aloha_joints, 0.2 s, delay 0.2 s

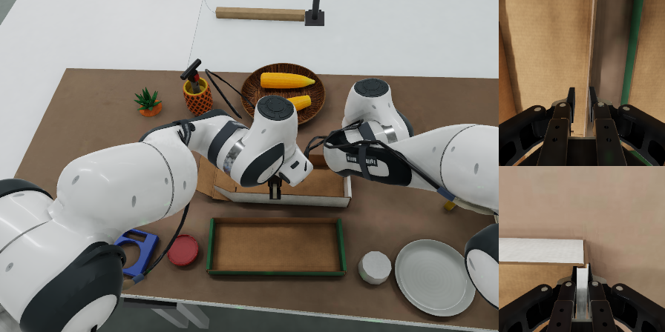R joints 28 20 -7 -115 1 134 21, 551 -150 23, -2 1 -100, 4 -100 -1, 10. L joints -43 11 3 -122 0 133 49, 459 47 74, 3 1 -100, -100 -6 -3, 19. Camera -4 16 949, 52 10 -85, 10 -99 -6
[-0.742, 0.188, 0.045, -2.121, -0.004, 2.320, 0.855, 0.21, 0.492, 0.351, -0.126, -2.011, 0.018, 2.334, 0.369, 0.11]

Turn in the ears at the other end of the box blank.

[-0.723, 0.055, 0.083, -2.214, -0.027, 2.277, 0.662, 0.06, 0.492, 0.375, -0.131, -2.008, 0.010, 2.360, 0.373, 0.00]
